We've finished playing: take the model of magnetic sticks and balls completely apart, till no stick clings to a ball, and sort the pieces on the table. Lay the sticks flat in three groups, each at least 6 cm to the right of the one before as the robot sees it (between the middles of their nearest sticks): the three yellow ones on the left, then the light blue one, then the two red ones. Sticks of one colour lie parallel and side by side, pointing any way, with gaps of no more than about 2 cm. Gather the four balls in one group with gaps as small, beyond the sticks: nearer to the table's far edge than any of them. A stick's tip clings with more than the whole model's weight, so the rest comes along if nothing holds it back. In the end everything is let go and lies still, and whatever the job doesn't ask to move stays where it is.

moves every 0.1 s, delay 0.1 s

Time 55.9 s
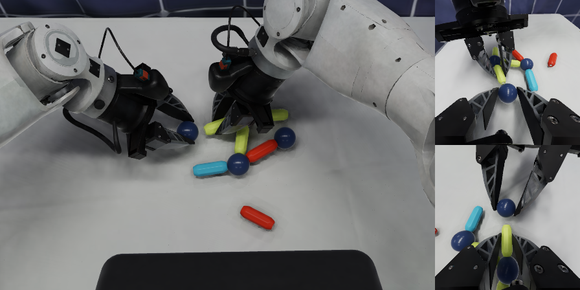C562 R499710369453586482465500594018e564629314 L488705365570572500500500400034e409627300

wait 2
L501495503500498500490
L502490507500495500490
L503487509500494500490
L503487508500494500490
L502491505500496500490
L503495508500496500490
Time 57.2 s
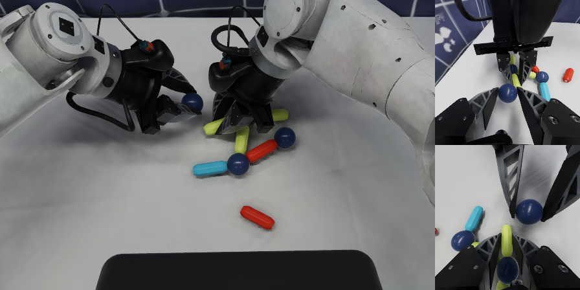C562 R499710369453586482465500594018e564629314 L490698375569571513519500402034e410626301

L505497513500495500490
L505498513500495500490
L505499514500495500490
L505500515500495499490
L505500515500495499490e510508503
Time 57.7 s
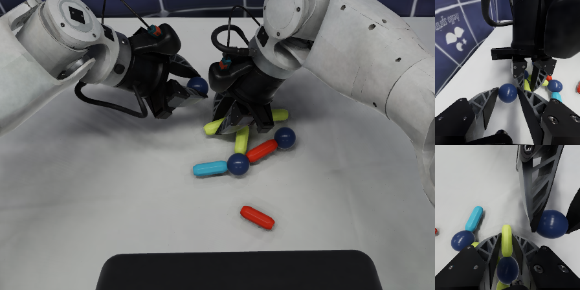C562 R499710369453586482465500594018e564629314 L492697382568571519527500404034e413627303

L504500515500494500490
L505501513499494500490
L505502512500495500490
L505503513500495500490
L505504513500494499490
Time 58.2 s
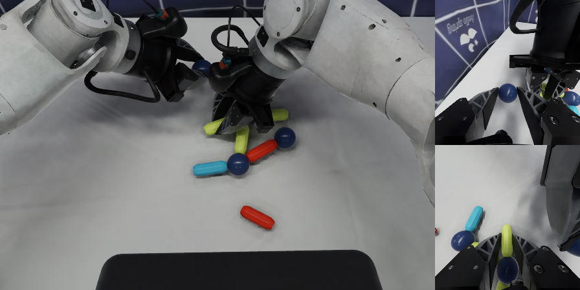C562 R499710369453586482465500594018e564629314 L494697390565571527538500407034e418629305

L505505513500494499490
L504507512499495500490
L505507513499495500490
L505505514500494500490
Re500495502 L504504511500495500490
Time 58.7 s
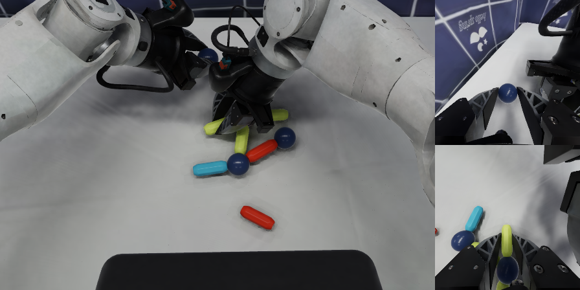C562 R499710369453586482465500594018e564628314 L496699396563571533546500411034e423631307

Re500495502 L503509506
L501515503
L501518501500499500490
L501519501
L501517500499499500490
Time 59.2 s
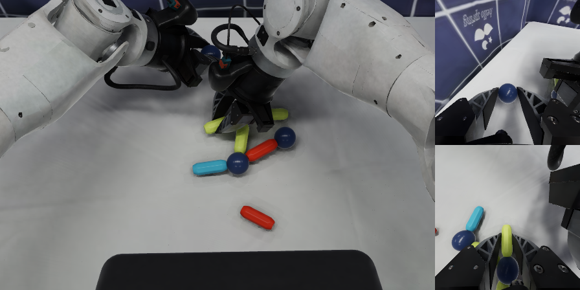C562 R499710369453586483465500594018e564627315 L497704399562570535549500413034e427633308

L501515499
L501514499
L501510498
R500499500500500500514 L500506498500500501514
R500499500500500500511 L500503498500500501510
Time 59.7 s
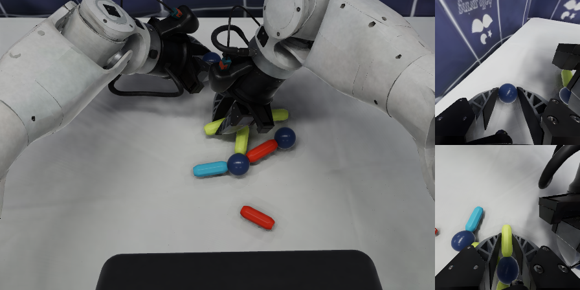C562 R499710369453586482465500594025e564627315 L497708400562570535550500413040e430634308

R499499500500500500507 L501503498500500500506
L500503498
R500493500 L498497497
R501487500 L496489498
R503489501 L498489499
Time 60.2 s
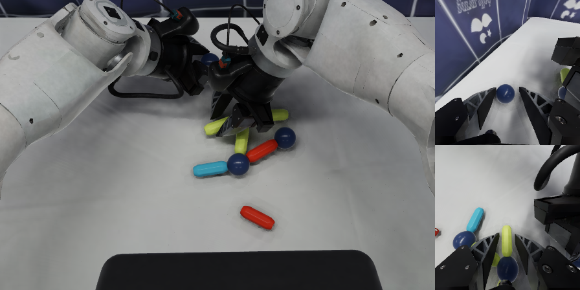C562 R499707369453586482465500593029e565627315 L496707398562571535550500413044e428634308

R503489502 L499488500
R503487501 L498486499
R503484502 L496483500
R504484502 L497483500e492500496
R503490501 L499490500e497502497
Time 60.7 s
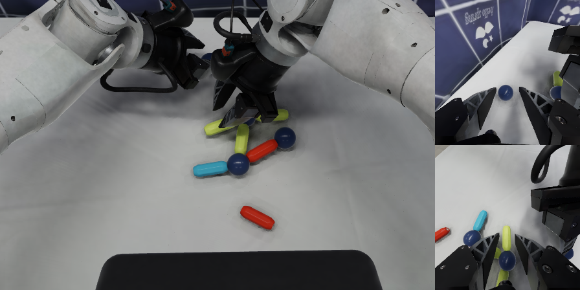C562 R500701370453587482465500594029e568624315 L494700398561571535550500413044e424632306

R501496501 L501497499
hold
hold
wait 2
R501499498500499499518 L499499494500502499490
R502498495501498497518 L499498488500503499490
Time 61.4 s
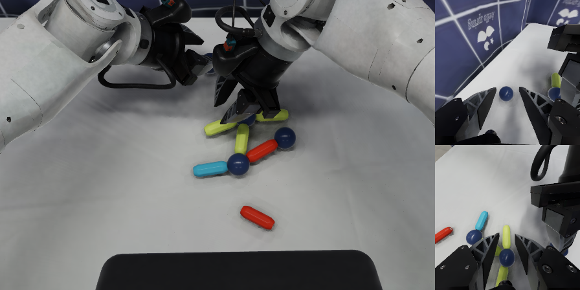C562 R500700370453587482464500593036e569623315 L494699397562570535549500413040e422633305

R502498494501497497511 L498498485501503498494
R503498495501497497500 L500498485501504498500
R504499495501497497500 L499498485501504498500
R502499495501497498500 L500498487501503498500
R503499495501497498500 L499499487501503498500
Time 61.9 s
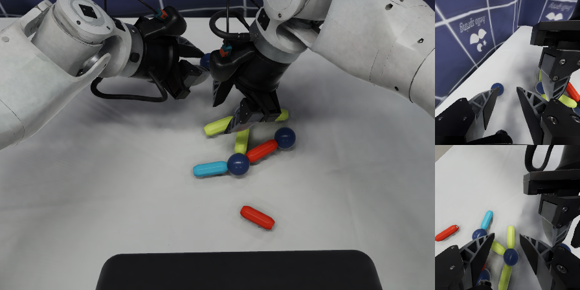C562 R501699367458589481459500591047e571622315 L494698389567567532543500410034e416633301

R503499495501497497500 L499499486501503498500
R503500494501497497500 L498499485501504498500
R503500494502497497500 L499499485501504498500
R504500494502497497500 L499499485501504498500
R503499495501497498500e504491502 L499499484501504498500
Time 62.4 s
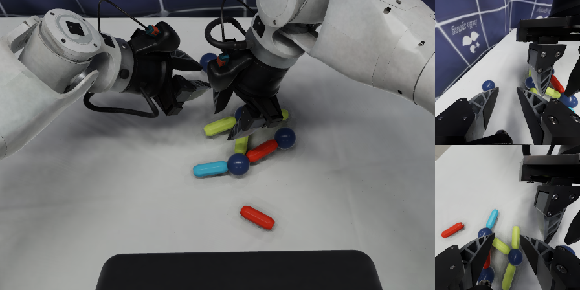C562 R502699364463591481455500589047e572621315 L493697383571564529538500407034e412633297

R502499496501498498500e502491502 L499500487500503498500
R503498498502498497500 L499501487500503498500
R502499496502497497500 L500500486501503498500
R503501495502497498500 L499501485501503498500e493505489
R503501494502497498500 L499501484501504498500e494505489
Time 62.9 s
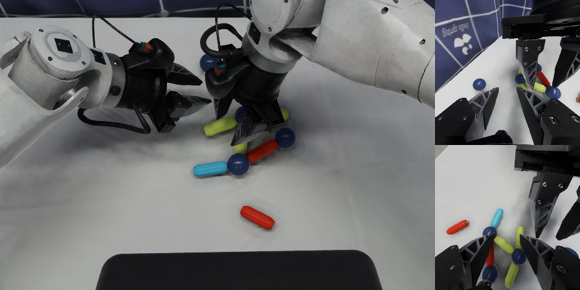C562 R503699361467593482451500587047e573618316 L493697376574562526533500405034e408634293

R504501495501497497500 L499501484500504497500
R503501495501497497500 L499500485500503498500
R501500496501497498500 L499500488501503498500
R501501495502497498500 L499500488501503498500
R503502495502497497500 L498502486500503498500
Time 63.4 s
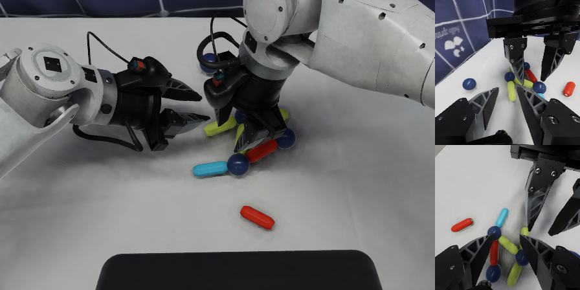C562 R504699359472594482447500585047e575617316 L492697369578558522527500404034e405634289

R503502494502497497500 L499503484500504498500
R503502494502497498500 L499503484500504498500
R502502495502497498500 L499503485501503498500
R503502496501497498500e501493502 L499503486501503498500
R502502496501497498500e500493502 L499503487500503498500
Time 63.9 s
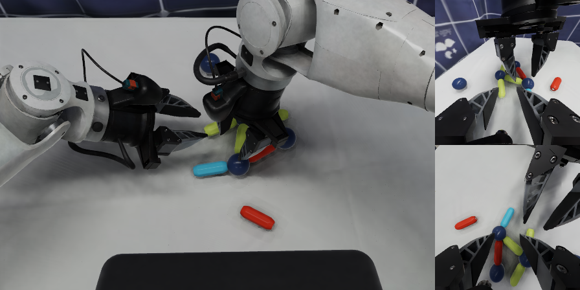C562 R505701356477596483443500582047e576616316 L492698362581555518522500402034e402634286

L499502492
R499500498501499499500 L499502493500502499500
R500502497502498499500 L500502491
R501502497502498499500 L499504490500502499500
R502502497501498498500 L500503491500503499500
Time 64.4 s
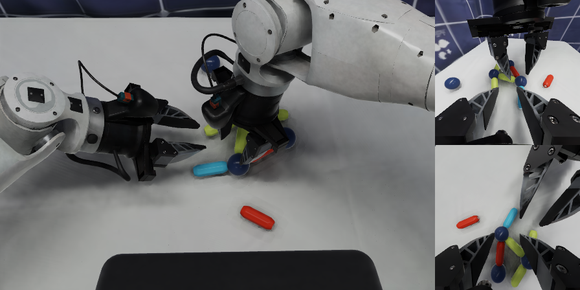C562 R505701354479597485440500580047e576615316 L492699358583553516518500402034e401634284

R502502498 L499503493
R501502498 L498503494500501499500
R501502498501498499500 L499503494e500504495
R501502498 L500503494500502499500
R500501498 L500501495
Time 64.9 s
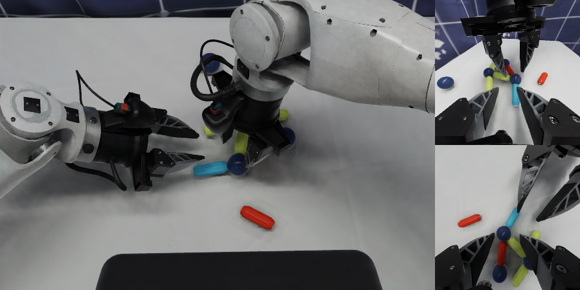C562 R506702354481597485439500579047e576615316 L491700354584552513515500401034e401635283

R501501498501499499500 L500501495
R501502498 L500502495500501499500
R501502499501499499500 L500502495
R501502499 L499502495500501499500
R501501498501498499500 L499502495500502499500
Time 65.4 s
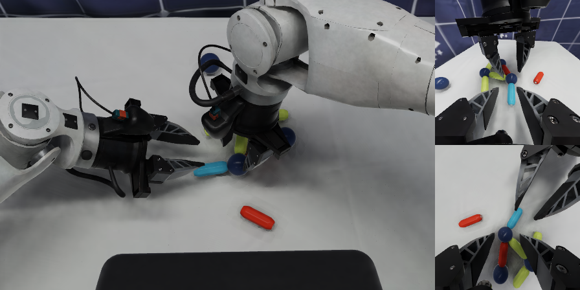C562 R506702353482597486438500578047e576615316 L491700352585551512514500401034e400635282

R501501498 L500502494
R501501498 L499503495
R501502499 L500502496501501500500
L500501498
hold
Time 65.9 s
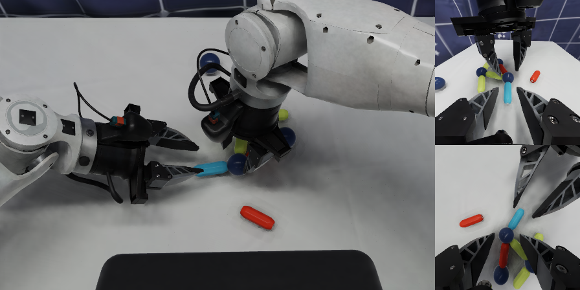C562 R506702352483598486437500577047e576615316 L491701350586550511512500401034e400636281

hold
hold
R501505499 L503505500
R500508499 L507510500
R500510499 L509513500
R499509499 L508512501
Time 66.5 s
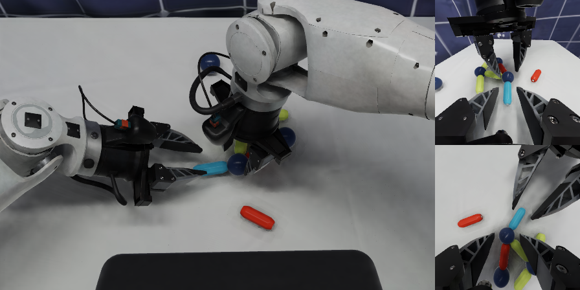C562 R506705352483598487437500578047e576616316 L494704350586550510512501401034e402637282

R499508499 L507511501
R499508499 L506510501
R499507499 L506509501
R499506499 L505508501
R499506500 L505507501
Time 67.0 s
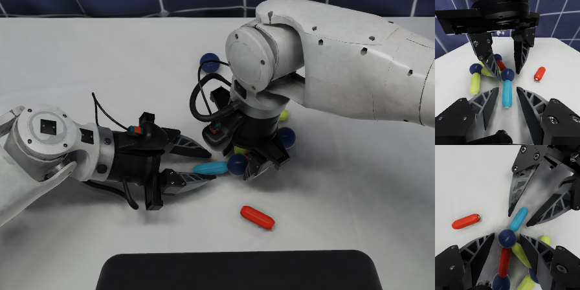C562 R506708352483598486437500578047e575617316 L496708351586550510512501401034e404639283

R499506500 L504507500
R499504499 L503505500
R499501499500499499475 L501503500499500500474
R500500500501499499475 L501501501500500500474
R500500500500500500486 L501500501500500499486
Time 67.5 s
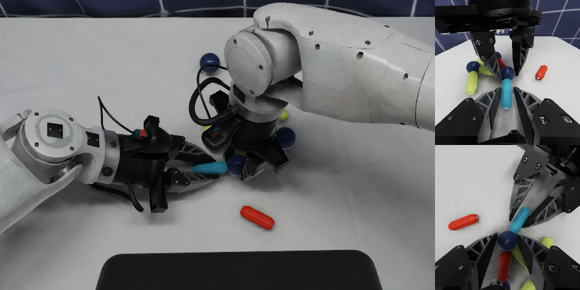C562 R506710352484598487436500577034e574618316 L497710351586550510512500401018e406641284

R500500500500500500488 L501500501500500499491
R500500500500500500488 L501500501500500500491
R500500500500500500488 L500499501500500500491
L498499500
L496499500
L494499500
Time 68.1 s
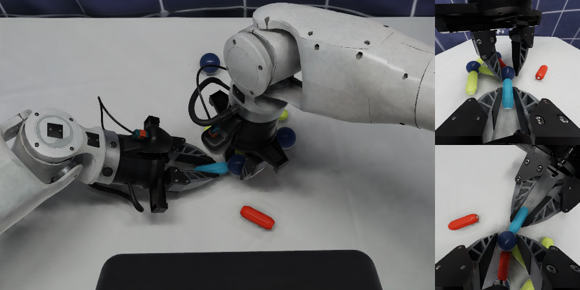C562 R506710352484598487436500577034e574618316 L497710351586550510511500401018e406640284

L494500500
L495498500
L496496500
L497495500
L498495500
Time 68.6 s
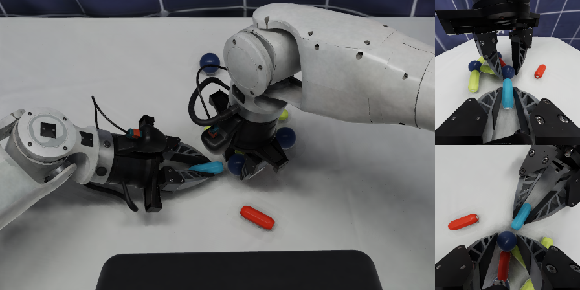C562 R506710352484598487436500577034e574618316 L495709351586550510511500401018e405640283

L498494500
L498494501
L497494501
L498494501
L498496501
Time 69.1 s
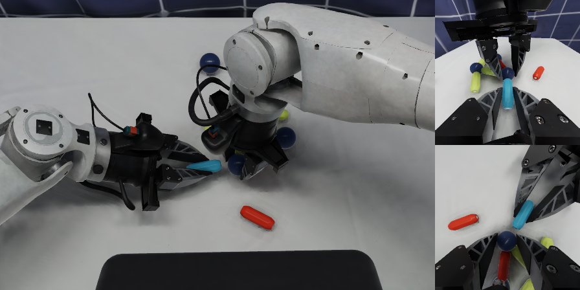C562 R506710352484598487436500577034e574618316 L494707350586550510512500401018e404639283

L499498501
hold
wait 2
L499493498
L499488496500501499490
L499485496500502499490
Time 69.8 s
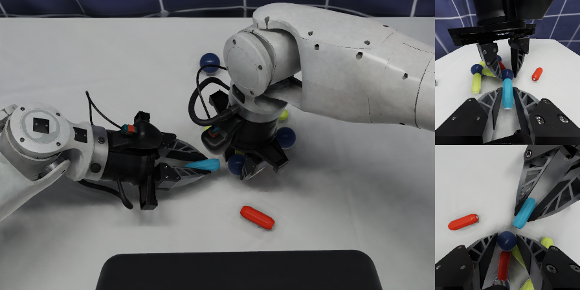C562 R506710352484598487436500577034e574618316 L494705350586549509511500401018e402638282

L499486496500502499490
L500485496501502499490
L500490496
L499494493500502499490
L498497488
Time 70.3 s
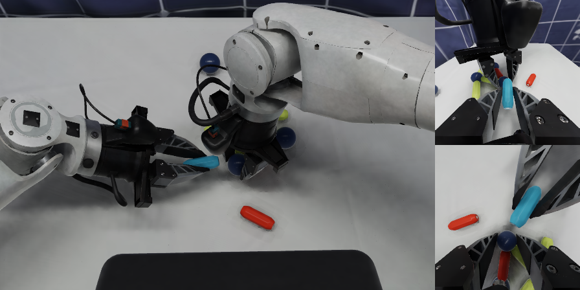C562 R506710352484598487436500577034e574618316 L493699347588548507507500400018e399635280

L498497485500502499490
L499498483
L499498483499502499490
L498499483
L498499483500502499490
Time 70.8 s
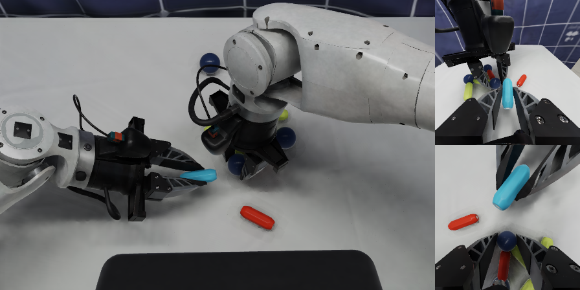C562 R506710352484598487436500577034e574618316 L493697340588546504505500400018e397633277

L499500487
L499503488500502499490
L499506486
L498509484499502499490e499504491
L498509484e499505491
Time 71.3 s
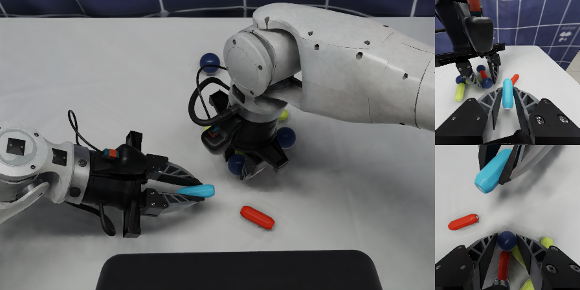C562 R506710352484598487436500577034e574618316 L492698334589545502502501400018e395632274

L498508485499501499490
L498508485500502499490
L498507487
L499511492
L500514496
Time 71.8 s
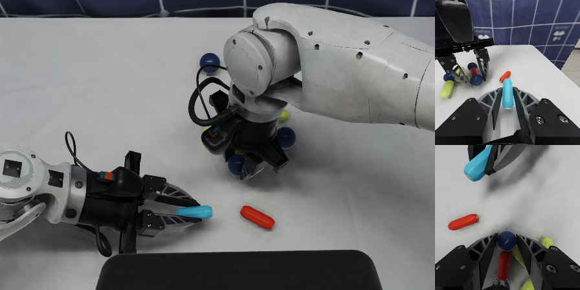C562 R506710352484598487436500577034e574618316 L491701329590544500500501400018e395634272

L501517498
L500517497
L500517497
L500516498
L501514498
